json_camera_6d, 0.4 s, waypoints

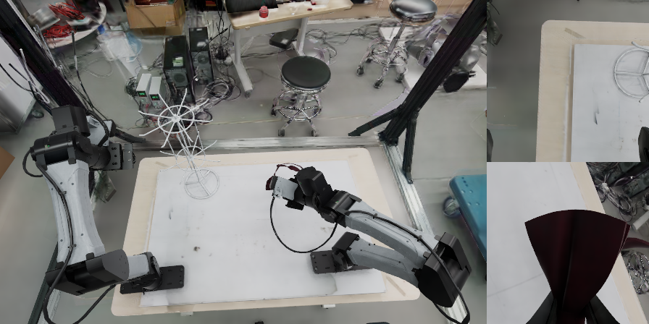R 134 85 902, -47 -14 87, 28 -96 0, 18. L -362 -5 751, -3 8 100, 100 -9 4, 98. Camera 944, -2 -54 -84
{"right": {"position": [0.134, 0.085, 0.902], "rotation": [-0.835, -0.246, -0.493, 0.283, -0.959, -0.001], "gripper": 0.018}, "left": {"position": [-0.362, -0.005, 0.751], "rotation": [-0.089, -0.993, 0.074, 0.996, -0.086, 0.037], "gripper": 0.098}}

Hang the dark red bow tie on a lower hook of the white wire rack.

{"right": {"position": [0.001, 0.103, 0.861], "rotation": [-0.764, 0.124, -0.633, 0.188, -0.896, -0.402], "gripper": 0.013}, "left": {"position": [-0.362, -0.005, 0.751], "rotation": [-0.089, -0.993, 0.074, 0.996, -0.086, 0.037], "gripper": 0.098}}
